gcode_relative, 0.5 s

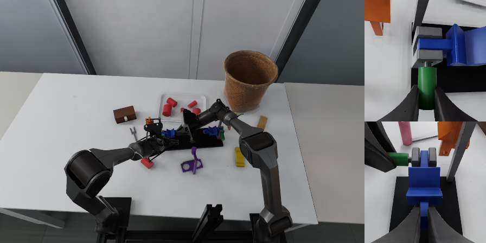R 376 58 80, -12 74 -66, 99 16 -1, 8. L 314 129 71, 52 -6 -85, 13 -98 15, 17. Camera -141 24 937, 56 2 -83, 6 -100 2

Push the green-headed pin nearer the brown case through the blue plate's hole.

T1 G91 G1 X0.0 Y0.0 Z0.0 A0.0 B0.0 C0.0 S0.0
T2 G91 G1 X0.4 Y0.0 Z0.0 A0.0 B0.0 C0.0 S15.0
